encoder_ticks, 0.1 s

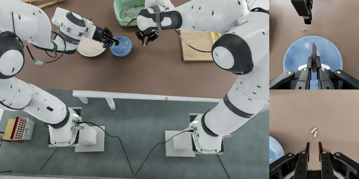R joints 35 14 1 -118 10 131 33, 452 -39 53, -7 11 -99, -5 -99 -11, 21. L joints -29 -8 5 -148 -77 135 124, 416 126 89, 7 -76 -65, -100 -10 0, 11. Camera -199 -11 923, 37 2 -93, 5 -100 0
2444,2203,2055,710,2163,3537,2420,21,1716,1957,2102,368,1176,3584,3464,11

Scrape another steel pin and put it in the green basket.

2465,2230,2048,715,2116,3558,2477,20,1716,1957,2102,368,1176,3584,3464,0
